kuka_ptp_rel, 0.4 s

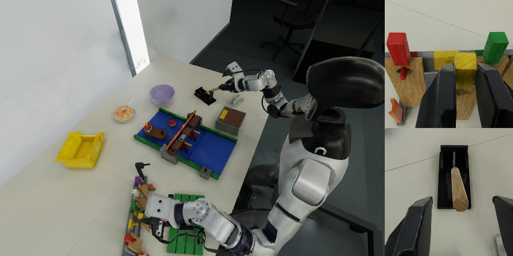R joints -39 -31 -23 -18 91 80 -78, 359 -261 152, 79 -30 -53, -34 -94 1, 42. L joints -17 47 34 -18 -73 65 40, 331 364 147, 83 37 -42, 42 -91 3, 12. Camera 143 435 701, 31 -56 -77, -88 -48 0

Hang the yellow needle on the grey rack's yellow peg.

R: GRIP(41.7)
L: PTP_REL {A1 0.13, A2 0.28, A3 -0.47, A4 1.11, A5 1.12, A6 -0.78, A7 -1.40}
L: GRIP(0.0)
